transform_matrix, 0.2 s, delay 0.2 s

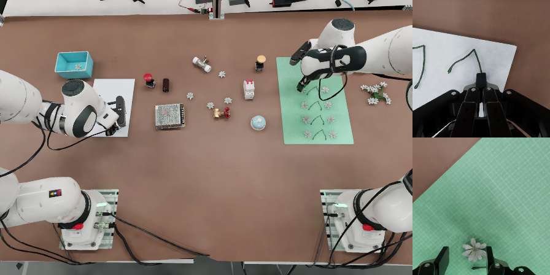R 529 -385 44, -4 3 -100, 73 -68 -5, 46. L 345 458 20, 0 0 -100, -99 -15 0, 3. Camera -53 25 1032, 33 3 -94, 0 -100 -3
right matrix: 0.677 0.735 -0.039 0.529 0.736 -0.677 0.029 -0.385 -0.005 -0.048 -0.999 0.044; gripper: 0.046
left matrix: 0.152 -0.988 -0.002 0.345 -0.988 -0.152 0.001 0.458 -0.002 0.002 -1.000 0.020; gripper: 0.003

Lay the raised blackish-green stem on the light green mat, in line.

right matrix: 0.818 0.498 -0.288 0.519 0.575 -0.733 0.363 -0.299 -0.030 -0.462 -0.886 0.147
left matrix: 0.338 -0.932 -0.130 0.357 -0.941 -0.333 -0.058 0.422 0.011 0.142 -0.990 0.073; gripper: 0.000
